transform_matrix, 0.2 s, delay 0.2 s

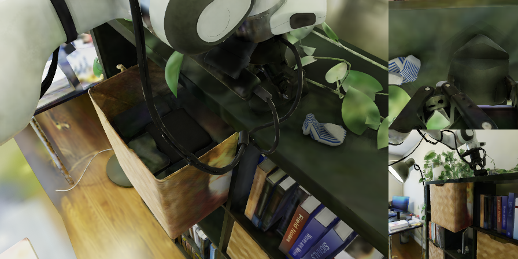R 688 -83 410, 38 -9 -92, 11 99 -5, 60. Camera 305 -297 778, 43 49 -76, 75 -66 0
matrix: -0.919 0.108 0.379 0.688 0.079 0.993 -0.092 -0.083 -0.386 -0.054 -0.921 0.410; gripper: 0.060

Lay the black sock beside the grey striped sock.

matrix: -0.925 0.096 0.368 0.695 0.076 0.995 -0.069 -0.086 -0.372 -0.036 -0.927 0.405; gripper: 0.087
